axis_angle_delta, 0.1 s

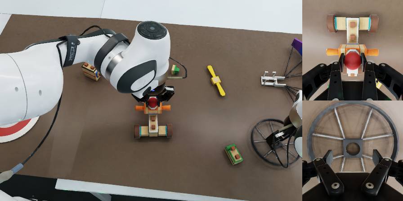R 338 -409 44, 0 0 -100, 48 -87 0, 76. L 396 48 125, 0 0 -100, -12 99 0, 38. Camera -7 8 859, 49 6 -87, 10 -99 -1

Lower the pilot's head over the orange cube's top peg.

right position: 0.0 0.0 0.0; gripper: 7.7
left gripper: 0.5
